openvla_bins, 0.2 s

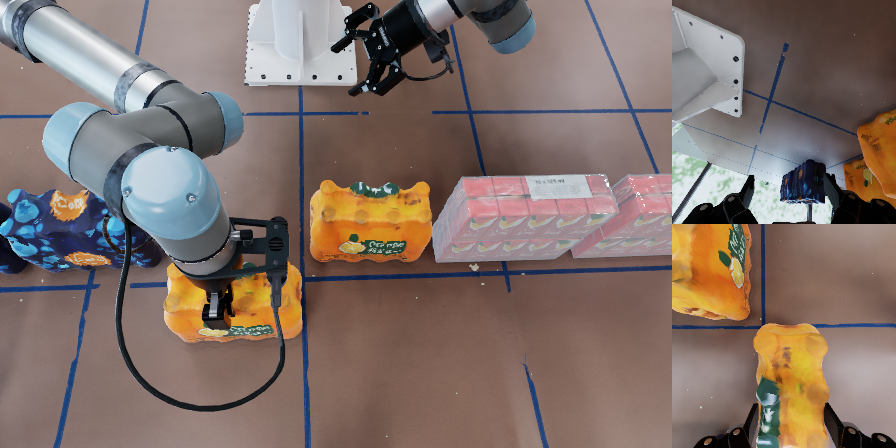R -162 98 655, -5 42 91, 5 91 -42, 79. L 10 -275 783, -77 37 52, 34 93 -16, 88. Camera 791, 5 -42 -90

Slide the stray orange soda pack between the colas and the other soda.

125 120 131 128 128 128 193 128 128 128 128 128 128 255
